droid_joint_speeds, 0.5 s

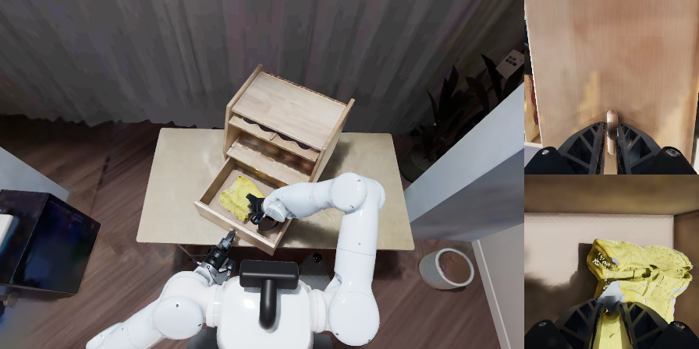R joints -161 82 124 -102 32 7 5, 394 68 85, 20 45 -87, 48 73 49, 11. L joints 132 -41 -64 -113 65 13 31, 281 139 89, 88 -46 -11, -10 5 -99, 10. Camera -24 10 1246, 45 2 -89, 5 -100 0

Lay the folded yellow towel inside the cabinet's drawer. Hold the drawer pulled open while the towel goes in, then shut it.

[0.00, 0.03, -0.13, -0.05, 0.03, -0.03, -0.10, 1.00, 0.00, 0.00, 0.00, 0.00, 0.00, 0.00, 0.00, 1.00]
